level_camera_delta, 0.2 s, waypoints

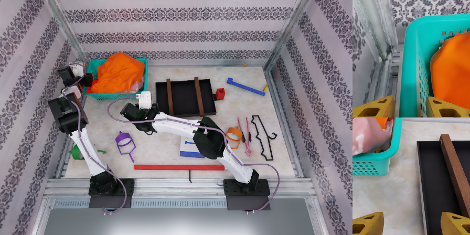R -151 802 530, -1 51 86, 100 -1 2, 46. L -523 838 759, -1 48 88, 100 0 1, 25. Camera 945, -1 87 50, 100 2 0

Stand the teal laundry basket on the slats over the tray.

R500500500500500500501 L499505497498499500475
